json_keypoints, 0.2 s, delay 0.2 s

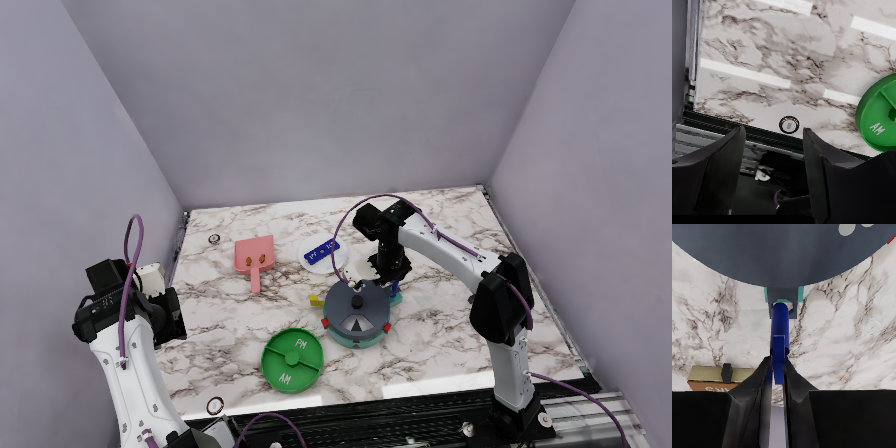R 338 -111 136, -1 0 -100, 93 36 -1, 8. L 204 414 207, 40 12 -91, 28 -96 0, 47. Camera -100 73 882, 65 -4 -76, -9 -100 -2
{"right": {"points": [339.9, -111.1, 256.1, 325.3, -116.5, 136.3, 351.2, -106.5, 135.9]}, "left": {"points": [155.8, 399.6, 315.3, 213.7, 382.5, 206.4, 194.7, 446.5, 206.7]}}

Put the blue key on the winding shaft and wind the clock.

{"right": {"points": [340.3, -111.3, 248.8, 330.4, -114.7, 128.9, 349.0, -107.5, 128.8]}, "left": {"points": [155.7, 399.5, 315.1, 213.7, 382.1, 206.2, 194.5, 446.8, 206.6]}}
